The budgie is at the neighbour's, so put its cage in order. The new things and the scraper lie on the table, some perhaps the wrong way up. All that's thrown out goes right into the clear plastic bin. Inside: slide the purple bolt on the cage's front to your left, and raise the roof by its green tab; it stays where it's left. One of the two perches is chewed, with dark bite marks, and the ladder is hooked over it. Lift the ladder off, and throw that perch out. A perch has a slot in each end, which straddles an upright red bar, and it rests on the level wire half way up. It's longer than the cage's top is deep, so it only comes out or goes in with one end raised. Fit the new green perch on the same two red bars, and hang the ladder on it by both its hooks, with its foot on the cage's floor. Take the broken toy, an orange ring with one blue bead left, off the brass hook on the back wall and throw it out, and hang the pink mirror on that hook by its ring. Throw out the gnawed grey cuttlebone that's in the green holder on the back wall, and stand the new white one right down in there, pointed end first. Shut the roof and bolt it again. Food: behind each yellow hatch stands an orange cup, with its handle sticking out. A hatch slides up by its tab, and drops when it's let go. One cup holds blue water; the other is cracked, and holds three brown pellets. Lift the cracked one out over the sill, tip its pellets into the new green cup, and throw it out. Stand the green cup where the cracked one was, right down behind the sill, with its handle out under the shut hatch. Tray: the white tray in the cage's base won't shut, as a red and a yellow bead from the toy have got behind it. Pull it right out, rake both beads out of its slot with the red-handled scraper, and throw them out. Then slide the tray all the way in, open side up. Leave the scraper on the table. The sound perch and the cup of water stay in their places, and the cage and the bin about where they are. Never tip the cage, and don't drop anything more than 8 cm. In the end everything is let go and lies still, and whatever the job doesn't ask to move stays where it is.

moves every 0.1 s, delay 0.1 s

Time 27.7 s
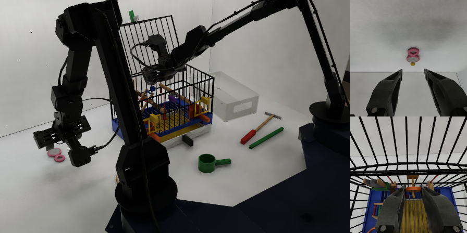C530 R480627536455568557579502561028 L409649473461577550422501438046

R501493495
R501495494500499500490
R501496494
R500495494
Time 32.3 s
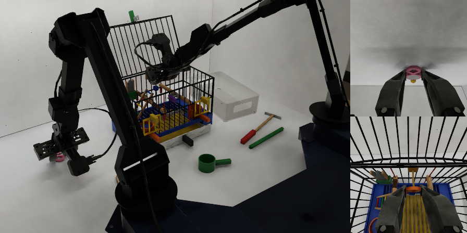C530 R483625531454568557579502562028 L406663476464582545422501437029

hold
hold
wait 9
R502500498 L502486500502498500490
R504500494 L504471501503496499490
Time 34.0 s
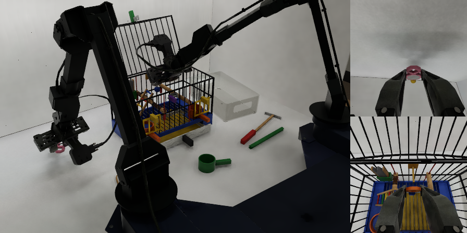C530 R485625528454568557579502562028 L408654476464582545427506432029

R502499497 L511469519508483491490
R501484500 L510471518508484492490
R501469499 L508474516506488495490
R500458499 L506476515506490497490
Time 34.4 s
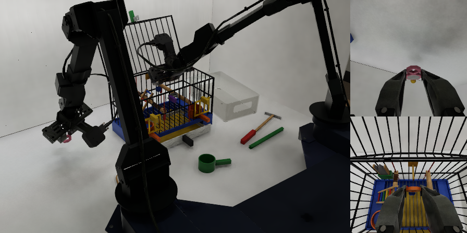C530 R486623527454569557578501562028 L412648478467584543445520419029

R497464500 L504480513505493498490
R497463500 L504479514505492497490
R497460499500500503490 L506477515506489495490
R497458499500500503490 L507476515507488495490
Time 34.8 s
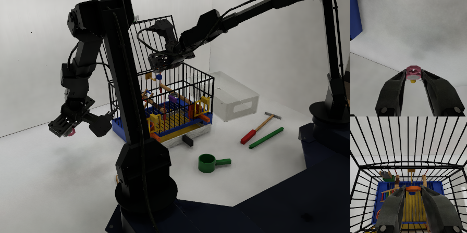C530 R486610527455569557578500562028 L416643480467585541458526413029

R501466501501500503490 L510473517508486494490
R505473504 L512471519508484493490
R508477508503498503490 L513468521509482492490
R510478510504496505490 L514466522509482492490
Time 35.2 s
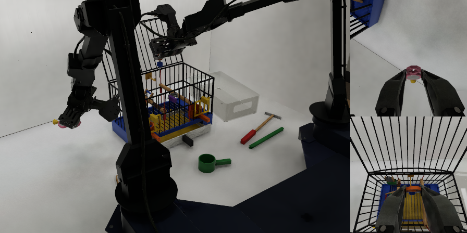C530 R487599526452566557578502563028 L421638482468586540479535409029

R514484513505495505490 L515466521509481493490
R516490515505495505490 L516467520509481492490
R518494516505495505490 L517467521509482493490
R519497517505494505490 L517466521510481493490
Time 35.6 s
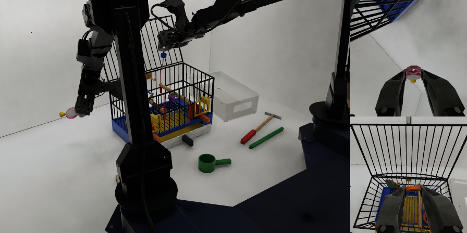C530 R491594528444560557573503568028 L427631485468587538503541409029

R522499520506492505490 L517466521510481493490
R525500521506491504490 L518466520510481493490
R527502522505491503490 L519467520510481493490
R528503522504490502490 L519466520510481493490
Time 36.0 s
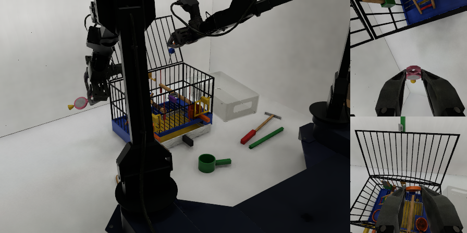C530 R500592534433551554564503576028 L436624489467587537533547418029

R528505521503490500490 L521467520510482493490
R529506521502490498490 L521467520510481493490
R528506519500490496490 L521471520509481493490
R526506517499491496490 L521474519509481492490
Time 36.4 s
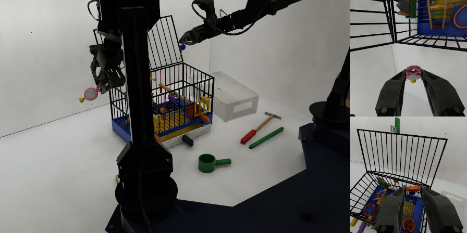C530 R509592540426549546553502585028 L444617494467588535557548433029

R520507513499495495490 L514481516507489495490
R520505514499495492490 L514483515507488495490
R522503516499493490490 L517481517508484494490
R529510521497493486490 L522476520510482493490
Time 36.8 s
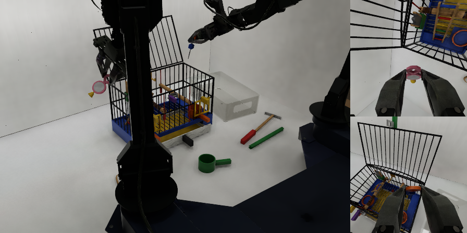C530 R515593542425553539547501588028 L450613496467588534569547445029

R532516524494494483490 L525477521510482493490
R531522520492496481490 L525478520510482492490
R529526517491496480490 L525478520510482492490
R527529514491497479490 L525479520510482492490
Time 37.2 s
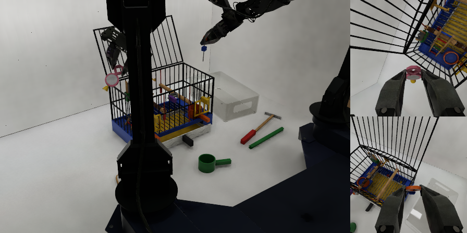C530 R524597547434570529539500592028 L459608501468588534584543468029

R526531513491497479490 L526479520510482492490
R525532512491498479490 L526481519510482491490
R524531512491498480490 L527482520511482491490
R523531511491499480490 L527484519511482491490
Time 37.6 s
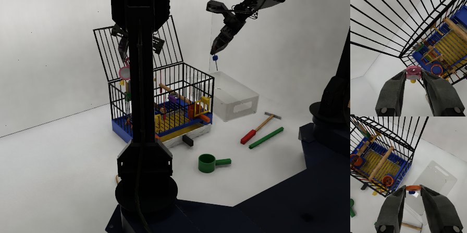C530 R532607549453586517534500594028 L469604506469589534593535493029

R523532510490499480490 L526486519510482492490
R523532509491499479490 L527488519510482492490
R522532508491499479490 L526490519510482492490
R522534508491499479490 L525493519510482492490
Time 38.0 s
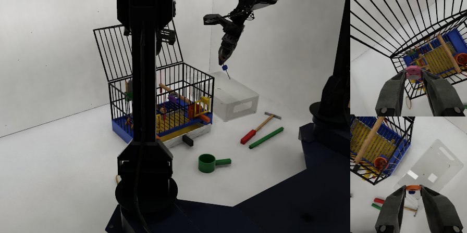C530 R541618551479598505531502595028 L480602512471589534595523522029

R521535508491499480490 L525494519510482493490
R517538505492499483490 L523496518510483494490
R514541503494499487490 L522499517509485494490
R510537501495500491490 L516498515508488495490
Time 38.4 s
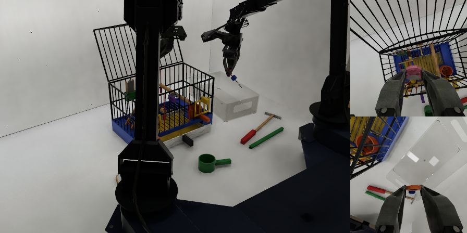C530 R547629552499600497530504595028 L487604517471589534589513543029

R504535500497500495490 L513499514507491497490
R502536499498500497490 L513501513507492497490
R501543500499500499490 L510509509505494498490
R500547500 L507514506504496499490
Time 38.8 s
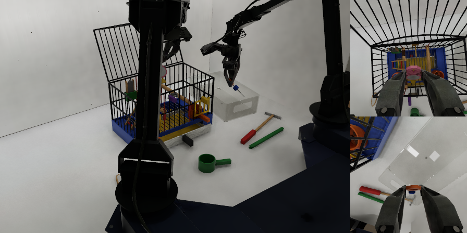C530 R548640552505600495529503595028 L491607520470589534583507555029

R500536499 L504509504503499500490
R501521499 L503511503
R502511498 L502511504
R501508498 L501519503
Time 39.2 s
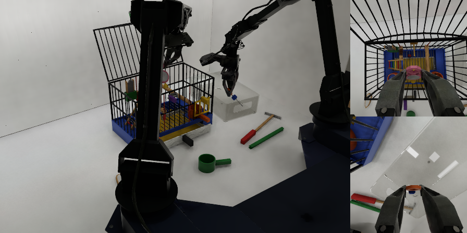C530 R548648553504600496529503596028 L492613521470589534582505557029

R502508497 L502523503
R502508497498502500516 L501525503
R501507497498502500516 L500522503
R501506498498501500514 L500514504
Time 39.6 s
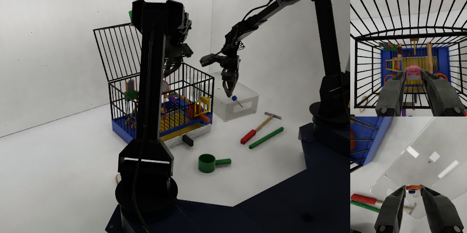C530 R548649552504600495529503596035 L492621521470589534582505557029

R501504500 L499509505
R501502500 L498505506
L498500508503500500490
R502500501 L498496511504500500490
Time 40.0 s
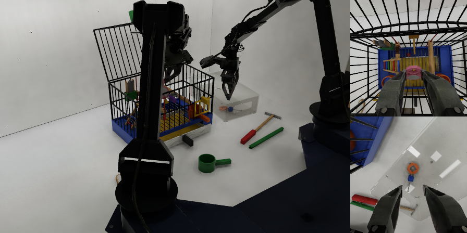C530 R548650552504600494530504595042 L493626521470589535582506557029

L496495511503500500490
L495495511503500500490
L496493512504500500490
L495494512504500499490
